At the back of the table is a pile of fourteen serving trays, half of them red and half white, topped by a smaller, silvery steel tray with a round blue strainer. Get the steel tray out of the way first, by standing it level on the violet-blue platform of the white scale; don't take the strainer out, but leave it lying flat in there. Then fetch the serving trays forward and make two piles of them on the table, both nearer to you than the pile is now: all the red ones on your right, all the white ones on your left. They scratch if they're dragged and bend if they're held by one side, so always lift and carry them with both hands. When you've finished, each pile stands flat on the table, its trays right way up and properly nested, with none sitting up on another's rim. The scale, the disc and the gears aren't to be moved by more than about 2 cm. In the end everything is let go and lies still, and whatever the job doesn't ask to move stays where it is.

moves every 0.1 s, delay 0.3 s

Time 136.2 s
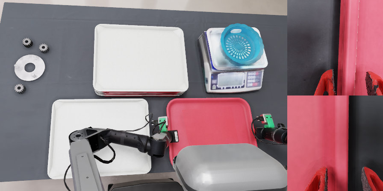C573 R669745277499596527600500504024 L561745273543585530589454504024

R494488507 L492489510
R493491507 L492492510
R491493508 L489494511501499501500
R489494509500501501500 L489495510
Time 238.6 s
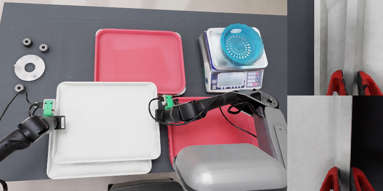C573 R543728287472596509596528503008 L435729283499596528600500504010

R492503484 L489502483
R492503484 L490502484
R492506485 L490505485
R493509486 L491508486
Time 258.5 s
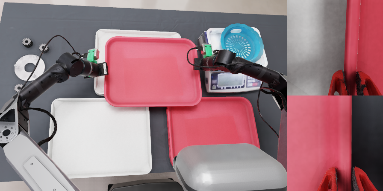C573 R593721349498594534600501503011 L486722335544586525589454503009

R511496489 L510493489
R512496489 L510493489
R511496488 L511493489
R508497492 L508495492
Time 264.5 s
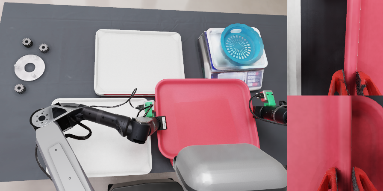C573 R650714296498594535600501503011 L543716281543586527589454504009

R514506486 L515503488
R514506486 L515503488
R511505489 L512502490
R511508490 L512505491
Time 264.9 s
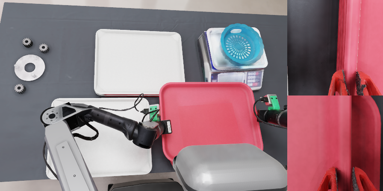C573 R655716292498594535600501503011 L548717278543586527589454504009

R511510490 L512507491
R512512489 L514509489
R513513488 L514509488
R512512489 L513508490
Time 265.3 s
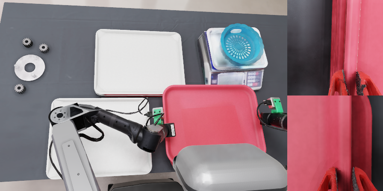C573 R658717290498594535600501503011 L551718276543586527589454504009

R511513490 L512510491
R510515491 L511512492
R510516491 L511513491
R510516490 L511513490
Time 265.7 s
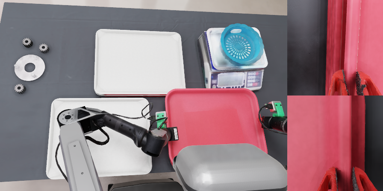C573 R662720287498594535600501503011 L554721273543586527589454504009

R509515491 L510512492
R508515491 L510511492
R508515492 L509511493
R507514492 L509511493
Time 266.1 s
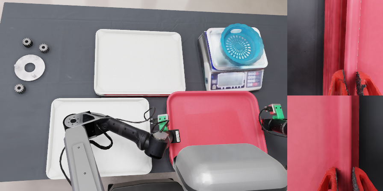C573 R665725285498594535600501503011 L557726270543586527589454504009

R507513493 L508510494
R506512493 L507509494
R505511494 L506508494
R504510494 L506507495
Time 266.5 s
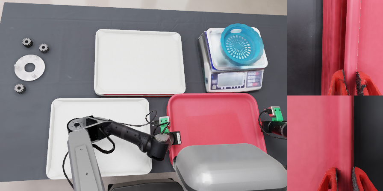C573 R667729284498594535600501503011 L560730269543586527589454504009

R504510496 L505506496
R503510497 L503506497
R503509497 L503506497
R503509497 L502506498
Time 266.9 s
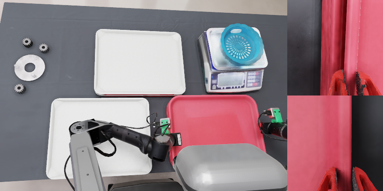C573 R668732283498594535600501503011 L561733268543586527589454504009

R503508497 L502505498
R502508497 L502504498
R503507497 L502504497
R503507497 L502504497
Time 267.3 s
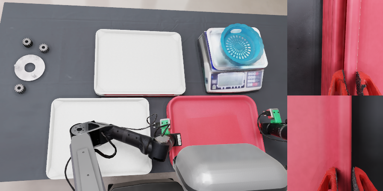C573 R669734282498594535600501503011 L561735268543586527589454504009

R503507497 L502504498
R503506497 L502503498
R502506497 L503503498
R503506497 L503503498
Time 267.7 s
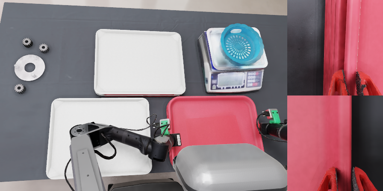C573 R669735282498594535600501503011 L561736268543586527589454504009

R503506498 L502503498
R503506498 L502503498
R503506498 L502503498
R502506497 L503503497
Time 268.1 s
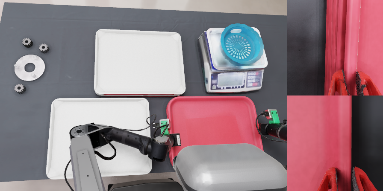C573 R669736282498594535600501503011 L561737268543586527589454504009

R503506497 L502503497
R503506497 L502503497
R503506497 L502503498
R503505497499500499515 L503502497499501499517
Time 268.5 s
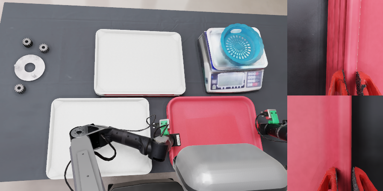C573 R669737283498594535600501503011 L561738268543586527589454504009

R502504497499500499515 L503502497499501499517
R502504497499500500512 L502502497499500500513
R502504496 L501502497
R502504496 L501502497
